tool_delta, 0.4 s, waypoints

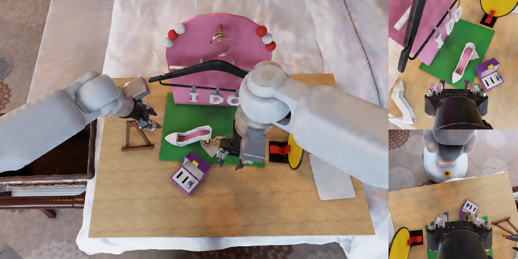R 74 702 208, -14 98 -15, -98 -11 19, 39. L -141 801 394, 32 92 21, 38 8 -92, 48. Camera 1077, -2 91 41, 100 2 0

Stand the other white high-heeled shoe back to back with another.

R500500500500500500501 L405372511522509459499
